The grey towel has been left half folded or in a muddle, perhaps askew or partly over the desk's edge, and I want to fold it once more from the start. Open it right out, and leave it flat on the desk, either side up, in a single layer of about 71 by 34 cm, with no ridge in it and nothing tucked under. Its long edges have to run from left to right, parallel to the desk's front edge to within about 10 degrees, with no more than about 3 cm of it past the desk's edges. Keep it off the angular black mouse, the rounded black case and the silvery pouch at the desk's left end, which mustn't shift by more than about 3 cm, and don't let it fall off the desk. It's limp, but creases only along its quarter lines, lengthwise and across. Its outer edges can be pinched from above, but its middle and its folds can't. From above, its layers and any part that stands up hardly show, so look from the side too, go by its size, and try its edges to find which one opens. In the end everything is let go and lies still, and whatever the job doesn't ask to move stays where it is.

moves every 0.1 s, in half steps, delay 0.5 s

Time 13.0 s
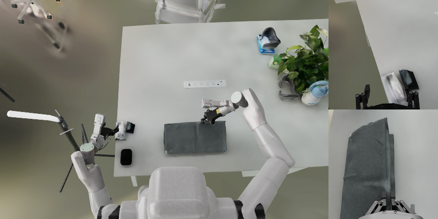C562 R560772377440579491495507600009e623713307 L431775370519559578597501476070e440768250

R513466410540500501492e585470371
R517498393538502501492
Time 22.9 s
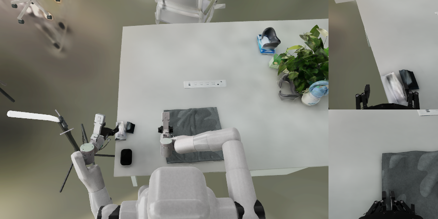C562 R508800381500567574600500500009e575713327 L431775370519559578597501476070e440768250

hold
hold
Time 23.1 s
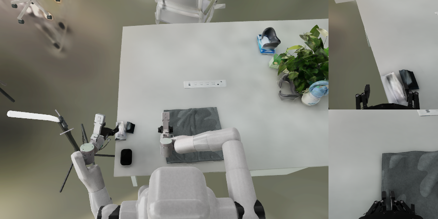C562 R508800381500567574600500500009e575713327 L431775370519559578597501476070e440768250

hold
hold
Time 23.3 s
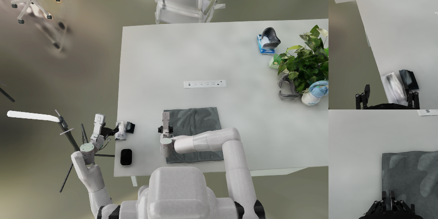C562 R508800381500567574600500500009e575713327 L431775370519559578597501476070e440768250

hold
hold
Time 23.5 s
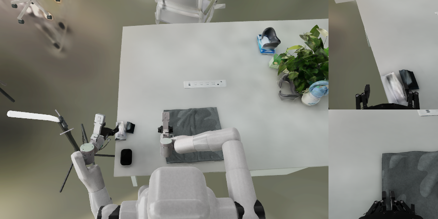C562 R508800381500567574600500500009e575713327 L431775370519559578597501476070e440768250

R502484500
R504466500
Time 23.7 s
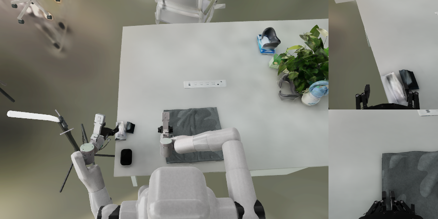C562 R508800381500567574600500500009e575713327 L431775370519559578597501476070e440768250

R510450503
R515442506
R519436508
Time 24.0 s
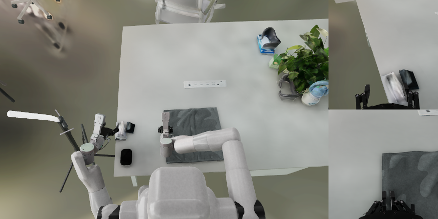C562 R508800381500567574600500500009e575713327 L431775370519559578597501476070e440768250

R519430508e525440507
R515454506e515456504
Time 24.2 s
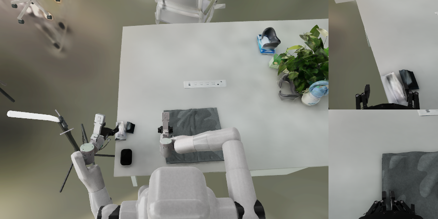C562 R508799380500567574600500500009e575713327 L431775370519559578597501476070e440768250

R505478509
R504498503
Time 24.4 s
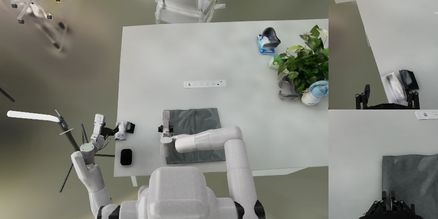C562 R509793380500567574600500500009e577709328 L431775370519559578597501476070e440768250

R504498501
hold
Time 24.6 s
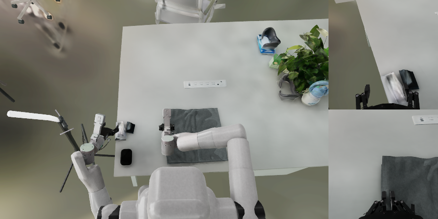C562 R510787380500568574600500500009e580705329 L431775370519559578597501476070e440768250

R502498502
hold
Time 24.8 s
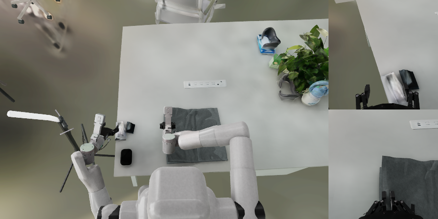C562 R511783380500567574600500500009e581701329 L431775370519559578597501476070e440768250

hold
hold
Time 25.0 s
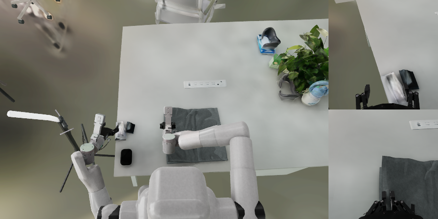C562 R511783381500567574600500500009e581701329 L431775370519559578597501476070e440768250

R520466502500498504492
R539432503501496506492
R558398509501496508492
R566380510501496510492
R576374513501498510492
R582378512503498510492
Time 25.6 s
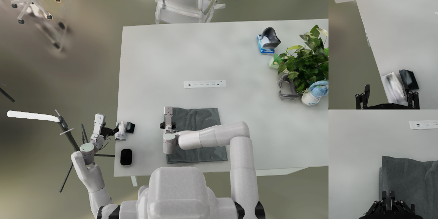C562 R512782380499567574600500501009e582700329 L431775370519559578597501476070e440768250

R590384511503500510492
R596390510503502508492
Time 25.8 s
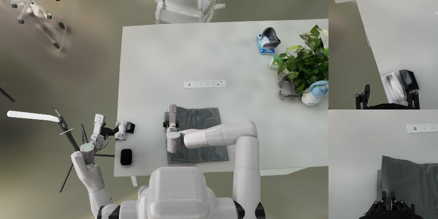C562 R516775380497567574600502502009e590695328 L431775370519559578597501476070e440768250

R600392510503502508492
R604396509503502510492
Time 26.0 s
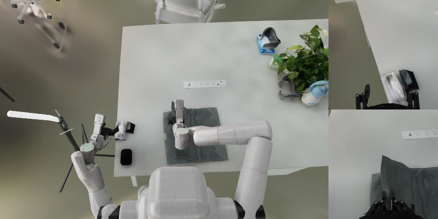C562 R521767381494568573600505504009e597690326 L431775370519559578597501476070e440768250

R612404510503502510492
R616410510503502508492
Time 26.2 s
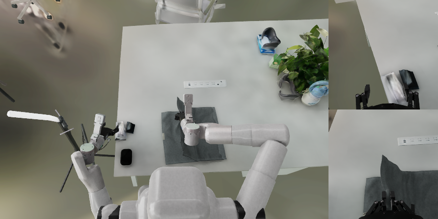C562 R531753381491567573600508505009e611682318 L431775370519559578597501476070e440768250

R624422511503504506492
R630430512503504506492e547538410
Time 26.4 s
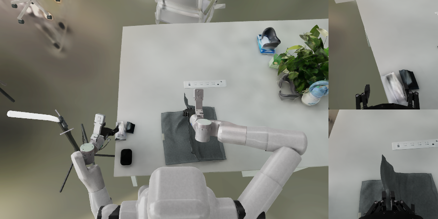C562 R541743382489567573599510505009e621679309 L431775370519559578597501476070e440768250

R636444512502504504492e538542417
R638458509500504504492
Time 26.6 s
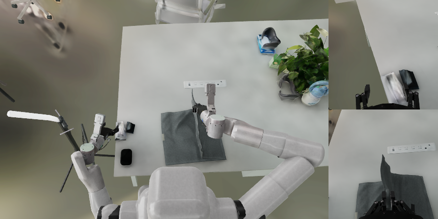C562 R551733382487567573599513506009e630678299 L431775370519559578597501476070e440768250

R640476507
R644482511502504500492
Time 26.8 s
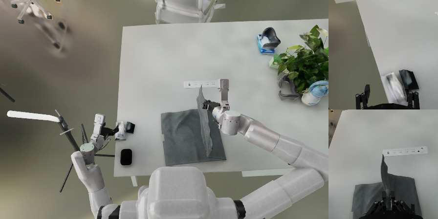C562 R560727383486567573599514506009e636679292 L431775370519559578597501476070e440768250

R644504509501504494492
R640518507501504490492
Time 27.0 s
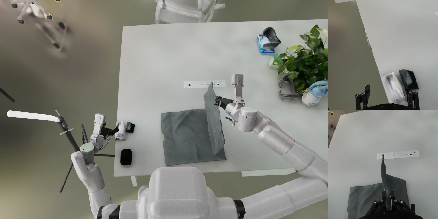C562 R575719384485566573599516506009e642683280 L431775370519559578597501476070e440768250

R633542504499504490492
R629558502499504490492
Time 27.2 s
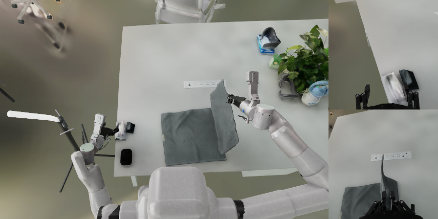C562 R589716384484566573598516507009e644686273 L431775370519559578597501476070e440768250

R623574501498504486492
R619582502498502484492
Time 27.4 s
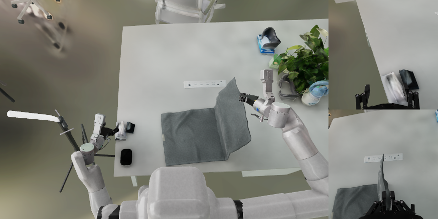C562 R603715386486566574599515506009e645689268 L431775370519559578597501476070e440768250

R611590501498502484492
R609596499498502484492
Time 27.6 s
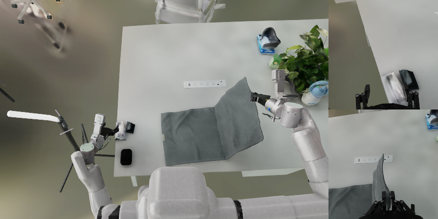C562 R617717387489566575599510506009e646691264 L431775370519559578597501476070e440768250

R600602498496502484492
R597606498496502482492
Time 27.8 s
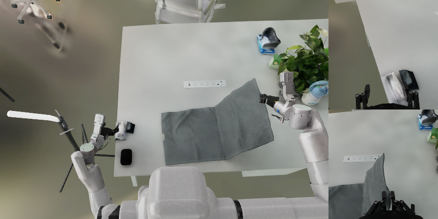C562 R630722387493566575600505506009e646693262 L431775370519559578597501476070e440768250

R583610500498500482492
R574614499498500482492
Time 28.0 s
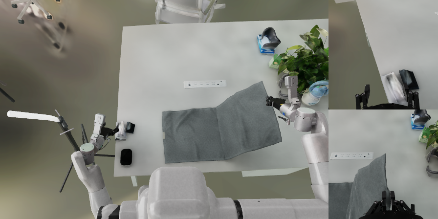C562 R641730388497566575600499506009e646693260 L431775370519559578597501476070e440768250

R568620498496502480492
R564622498496500480492
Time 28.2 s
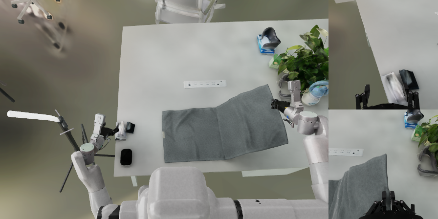C562 R649736389500565576600494506009e646694260 L431775370519559578597501476070e440768250

R552616498496500484492
R544612495494500487492
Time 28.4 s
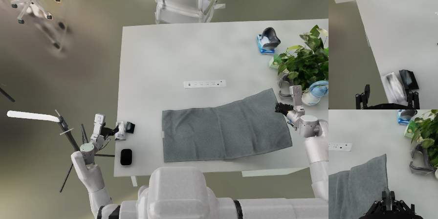C562 R660746389505565576599488505009e646694261 L431775370519559578597501476070e440768250

R532598496495498493492
R524588497494498497492
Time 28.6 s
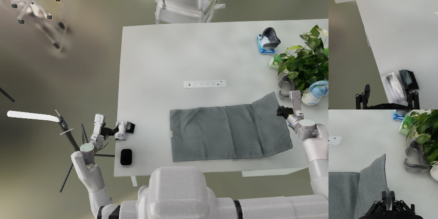C562 R670759389510563577598480504009e646693265 L431775370519559578597501476070e440768250

R520584496494498497492
R514584498
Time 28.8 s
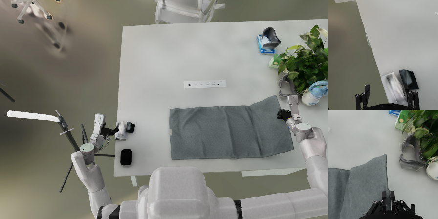C562 R676770390514562577596474503009e645693271 L431775370519559578597501476070e440768250

R509570495
R505554495
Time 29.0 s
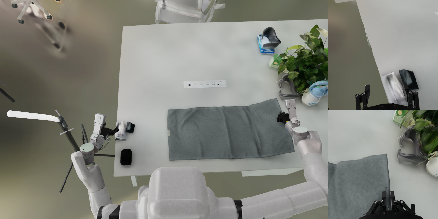C562 R680779390517562577596471503009e643695278 L431775370519559578597501476070e440768250

R502532498498500500516
R498522498498500500516
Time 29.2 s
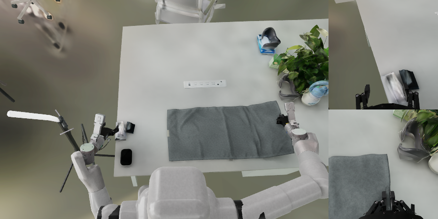C562 R683785390517562576595470503009e642697282 L431775370519559578597501476070e440768250

R496510499500500500512
R494504501
